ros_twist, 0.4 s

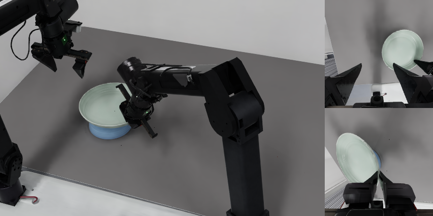R 268 75 80, 26 39 -88, -51 -72 -47, 4. L 309 270 188, 19 -1 -98, -8 -100 0, 84. Camera -414 -226 803, 71 21 -67, 29 -96 0

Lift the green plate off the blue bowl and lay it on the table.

right_twist: {linear: {x: 0.002, y: -0.010, z: 0.038}, angular: {x: -0.01, y: 0.01, z: -0.02}}
right_gripper: {position: 0.000}
left_twist: {linear: {x: 0.000, y: 0.000, z: 0.000}, angular: {x: 0.00, y: 0.00, z: 0.00}}
left_gripper: {position: 0.084}
